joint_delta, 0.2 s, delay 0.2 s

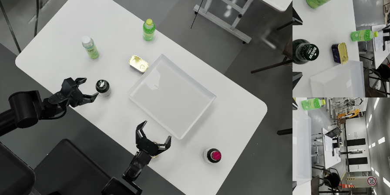R joints 16 -2 2 -100 -7 -9 6, 454 -198 220, 99 13 -6, 12 -99 -10, 105. L joints 15 20 -16 -122 21 38 18, 403 145 150, 81 -14 -57, -18 -98 0, 79. Camera 325 -219 1239, 18 13 -98, 63 -78 1

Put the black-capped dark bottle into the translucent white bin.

L413480468599505485497490
